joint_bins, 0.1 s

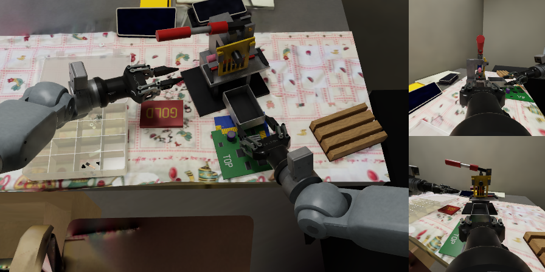R joints 7 38 -81 103 76 20 37, 587 -132 49, 89 29 -35, 31 -95 -1, 68. L joints 160 65 -81 -41 -110 -31 55, 687 37 112, 32 -93 -17, -94 -33 0, 30. Camera 111 13 876, 47 -3 -88, -7 -100 0

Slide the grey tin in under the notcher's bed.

127 128 128 126 128 129 127 67 128 128 128 128 128 128 128 76
